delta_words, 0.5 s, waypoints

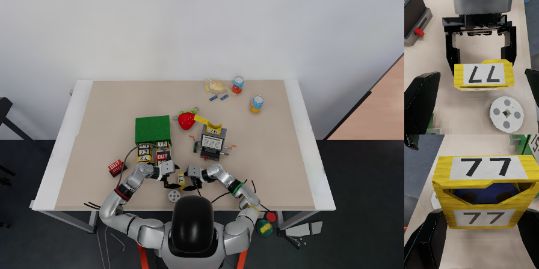R -59 1047 366, -86 49 -13, -12 6 99, 62. L -82 984 368, 80 60 8, 12 -4 -99, 79. Camera 1107, 2 86 51, 100 -2 0

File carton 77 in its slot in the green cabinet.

R right 0 close 4 L right 11 down 16 near 1 tipnear 1 open 1
